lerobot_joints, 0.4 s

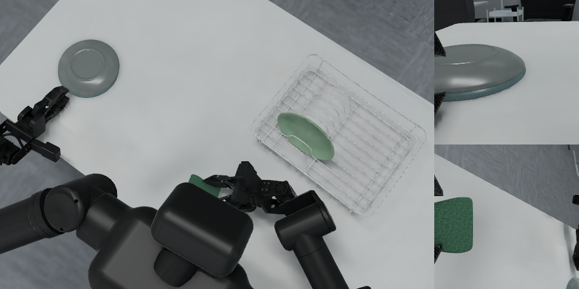R joints -18 -36 50 -125 -17 44 56, 205 89 88, -34 78 -52, 94 24 -26, 46. L joints 59 38 38 -83 -48 -32 22, 213 594 42, 92 3 -39, -39 -1 -92, 35. Camera 26 -74 1433, 22 15 -96, 56 -83 0
{"right_j1.pos": -18.1, "right_j2.pos": -36.4, "right_j3.pos": 50.5, "right_j4.pos": -125.4, "right_j5.pos": -17.4, "right_j6.pos": 44.1, "right_j7.pos": 56.2, "right_grip.pos": 42, "left_j1.pos": 59.4, "left_j2.pos": 38.3, "left_j3.pos": 38.0, "left_j4.pos": -82.5, "left_j5.pos": -47.7, "left_j6.pos": -32.4, "left_j7.pos": 21.9, "left_grip.pos": 32}

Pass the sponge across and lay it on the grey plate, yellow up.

{"right_j1.pos": -19.8, "right_j2.pos": -32.1, "right_j3.pos": 44.2, "right_j4.pos": -123.4, "right_j5.pos": -27.1, "right_j6.pos": 52.3, "right_j7.pos": 59.6, "right_grip.pos": 33, "left_j1.pos": 66.8, "left_j2.pos": 38.6, "left_j3.pos": 44.3, "left_j4.pos": -88.7, "left_j5.pos": -37.4, "left_j6.pos": -39.4, "left_j7.pos": 15.9, "left_grip.pos": 33}
